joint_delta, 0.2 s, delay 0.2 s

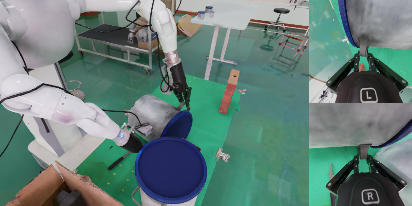R joints 86 -77 -104 46 -79 -25 37, 513 21 57, 31 46 -83, 94 -28 19, 25. L joints -111 60 92 -65 105 71 -27, 556 272 233, 32 6 -94, -93 20 -31, 24. Camera 817 -427 841, -42 65 -64, 84 54 0

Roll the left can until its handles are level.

R543498456554458507597475 L530480493564492461579476
